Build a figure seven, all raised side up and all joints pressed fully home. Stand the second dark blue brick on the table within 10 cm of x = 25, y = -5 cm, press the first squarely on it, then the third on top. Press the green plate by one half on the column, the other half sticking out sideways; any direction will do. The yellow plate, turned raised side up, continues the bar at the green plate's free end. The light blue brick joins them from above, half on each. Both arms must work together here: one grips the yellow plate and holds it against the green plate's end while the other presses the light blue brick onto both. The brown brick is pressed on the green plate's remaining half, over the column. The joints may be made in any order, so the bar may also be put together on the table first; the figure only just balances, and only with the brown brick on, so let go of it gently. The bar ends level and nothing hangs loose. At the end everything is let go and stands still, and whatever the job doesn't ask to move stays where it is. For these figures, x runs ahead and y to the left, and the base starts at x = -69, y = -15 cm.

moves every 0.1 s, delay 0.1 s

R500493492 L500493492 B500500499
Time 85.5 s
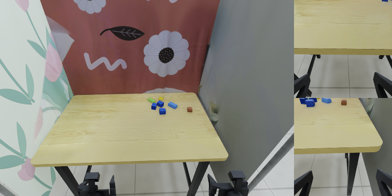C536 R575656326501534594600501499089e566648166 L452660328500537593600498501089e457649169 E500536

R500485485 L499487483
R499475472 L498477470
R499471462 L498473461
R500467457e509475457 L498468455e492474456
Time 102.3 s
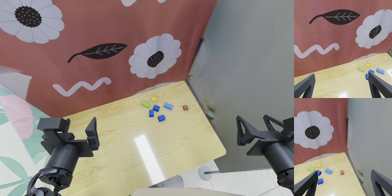C561 R571599289498534594600502501065e553624141 L450600289500538593600498501065e460624140 E500561

R499526522498497499500e532515515 L517525518497506500500e478511515
R497525520498496499500 L517524517497506499500e477511515
R499525520498497499500 L517522517497506500500
R499526522498498500500 L517524517497506500500
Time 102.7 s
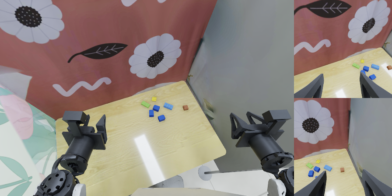C561 R571610297496538592600500504050e562629146 L457610295507541591600497493051e454628145 E500561

R498528523498497499500e521513519 L519526519497506499500
R498516516e521507512 L511516512498504500500
R499516515499498499500 L513515512498505500500
R500521519498498499500 L518520514497506500500
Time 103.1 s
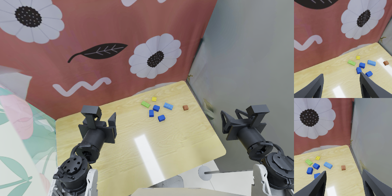C561 R571621304493541591600500508050e567633152 L462619301513545589599496488051e451633152 E500561

R498525524498497500500 L523527518496507499500
R499517517 L514516512498505499500e486506515
R499516516499498500500 L514514511498505500500e484505515
R498520519498498499500e514508518 L518519513497506501500
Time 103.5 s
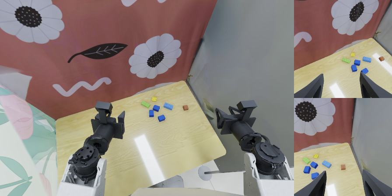C561 R571630311491544590600500510050e570637158 L469627307520548586598494481051e448636158 E500561

R498526523497497499500e517509522 L522525517497507500500
R501516517 L513515512498505500500
R501515517499498499500 L515514510498505501500
R499520521498497500500 L521519512497507501500
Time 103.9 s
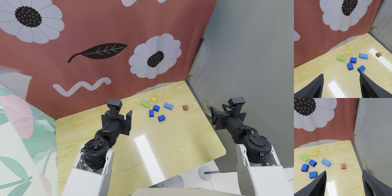C561 R571639317489547588599499513050e575640165 L475635312525551582597494475051e444639165 E500561

R499526525497497499500 L527525515496509500500e486508525
R500515518 L514515511498505500500e487504518
R500514517499498499500 L514513510498505501500
R500520521498497500500 L520518510497506501500
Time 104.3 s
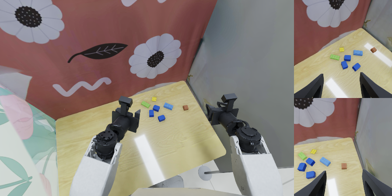C561 R570648325487550586599500516050e577643172 L483643316532554578594493466051e440642173 E500561

R500527525497497499500 L527524514496508501500
R502514519 L516514510498506501500
R500513518498498499500e513503520 L516513509498506502500
R500517522498497499500e515504525 L522517509497507502500
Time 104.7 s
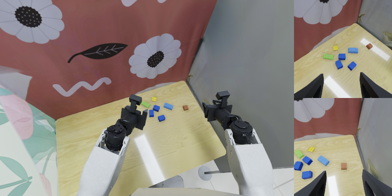C561 R570657332484553583598500519050e580645179 L491651320536558573591494460051e438644181 E500561

R503525527497497499500 L529523512496509501500e489505531
R504514520 L517513509497506501500e488502523
R503512520498498499500 L513513509498506502500
R502517523497497499500 L518518511497507503500
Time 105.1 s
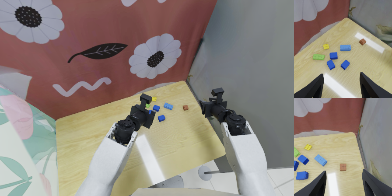C561 R571666339482556581598500521050e584646188 L500658323542562566587493451051e436646190 E500561

R503524527496496498500 L526524512496509503500
R505512520 L517513508497506502500
R504511520499498499500 L514512509498505503500
R503517522498498499500 L520519508496508503500
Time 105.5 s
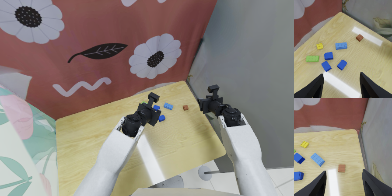C561 R572674347480560578597500525050e587647197 L508666327545566560583494444051e435647199 E500561

R503525525496497498500 L526526509495510504500e491499538
R504511520 L515514508497506503500e491498528
R505504516499499499500 L511513510497506504500
R502506514 L514520510496508505500
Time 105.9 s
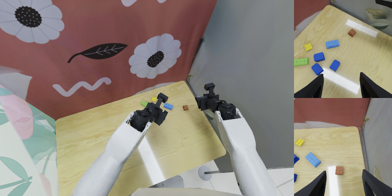C561 R572682354478563574596500528050e589648205 L516674329548571551577494436051e433647210 E500561

R502510514498498499500 L522527510495510506500
R501507510e508497513 L514514508498506504500
R502497507 L512514508497506505500
R503496503 L517523506495509506500
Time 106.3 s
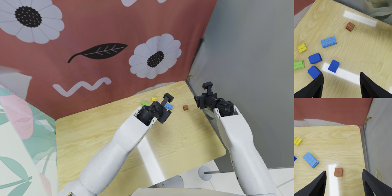C561 R573686357477565572595500530050e590647209 L522683332547577543570496429051e433646222 E500561

R501497502 L518524508495510507500e499492541
R501497502 L514522512495510508500e493486551
R500497502 L512524513494511510500
R500497502 L504520514495508509500e486477557
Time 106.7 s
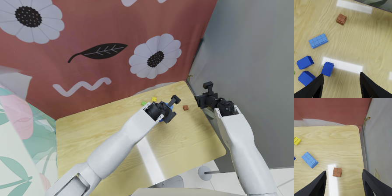C561 R573686357478565572595499530050e591647209 L531693333545584531560496420051e433644236 E500561

R500497501 L496526517495509513500e485468569
R500498501 L493532520494511516500e492461578
L488537522492512519500e497452586
L483538525492512521500e504447589
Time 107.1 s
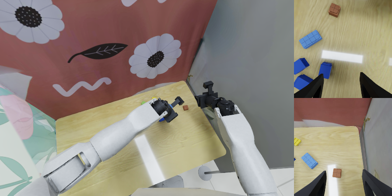C561 R573686358478565572595499530050e591647210 L533701334539590521552497415051e429637253 E500561

L481532525493510519500e505451577
L477530527494509519500e510452573
L476526527495508518500e514455565
L479521525495508517500e517460556
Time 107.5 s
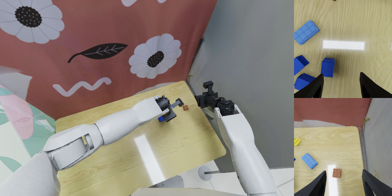C561 R573686358478565573595499530050e591647210 L530710336528595512545498411051e430628269 E500561

L482516523496506514500e518466546
L487509520497504510500e516473534
L493502516498503506500e513481523
Re506498500 L499500510499502503500
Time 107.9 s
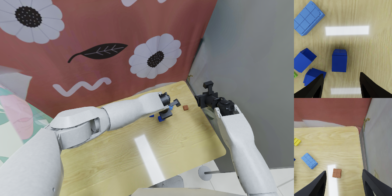C561 R573686358478565573595499530050e591647210 L524718341513599506539501408051e435619282 E500561

Re506497500 L500503503498502503500
R502499500 L500506498497503503500
L500505498498503503500
hold
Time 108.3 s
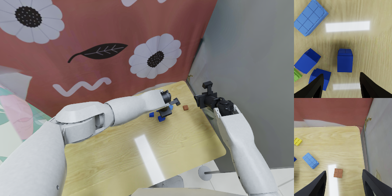C561 R572686358477565572595500530050e592647210 L523719343509600504536500407051e439616285 E500561

L502498502
hold
L501499498
L501499498
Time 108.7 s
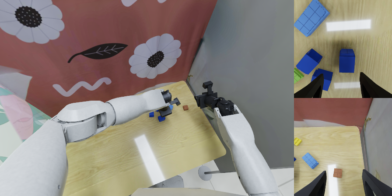C561 R573686358477565572595499530050e592647210 L523719344508600504536501407051e440616286 E500561

L501499498
hold
hold
hold
